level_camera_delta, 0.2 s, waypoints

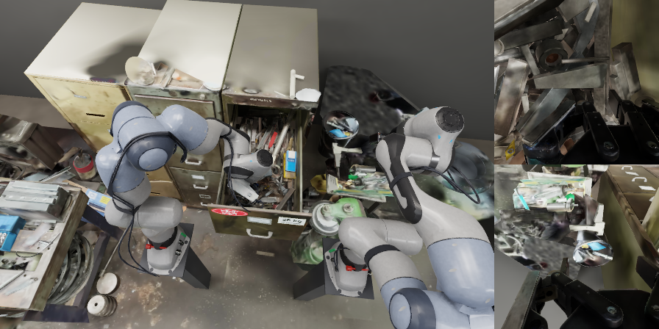R 518 806 583, 5 90 44, -100 2 7, 88. L -31 1124 566, -28 95 16, -84 -32 43, 28. Camera 2278, 0 86 52, 100 0 0

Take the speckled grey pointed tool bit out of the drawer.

L498509499499500500499
